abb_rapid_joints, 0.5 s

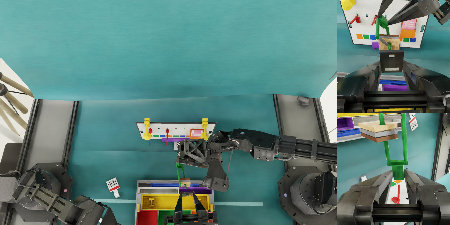R joints -17 -4 25 31 35 -128, 75 -23 200, -9 64 -76, 3 77 64, 16. L joints -23 54 -40 70 112 -113, -24 -40 170, 97 7 -22, 8 -100 3, 29. Camera -147 -4 1031, 42 3 -91, 2 -100 -2
T_ROB_R: MoveAbsJ [-16.6,-3.5,25.1,30.6,34.5,-127.6], vmax, fine, tool0;
T_ROB_R: g_MoveTo 16.0;
T_ROB_L: MoveAbsJ [-23.2,53.8,-39.9,69.6,112.4,-113.0], vmax, fine, tool0;
T_ROB_L: g_MoveTo 29.4;

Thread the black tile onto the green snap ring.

T_ROB_R: MoveAbsJ [-16.6,-3.6,25.1,30.5,34.5,-127.6], vmax, fine, tool0;
T_ROB_R: g_MoveTo 0.0;
T_ROB_L: MoveAbsJ [-21.7,51.3,-35.1,69.3,110.2,-115.1], vmax, fine, tool0;
T_ROB_L: g_MoveTo 18.4;
